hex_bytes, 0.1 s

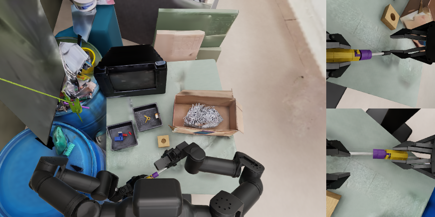R 36 1225 177, -32 94 -13, -55 -7 83, 33. L -67 1251 82, 61 71 35, 49 0 -87, 26. Camera 1314, 2 92 38, 100 -2 0

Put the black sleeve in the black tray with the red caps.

7D97CA80880A7FB810ADF800800800800800800FFF
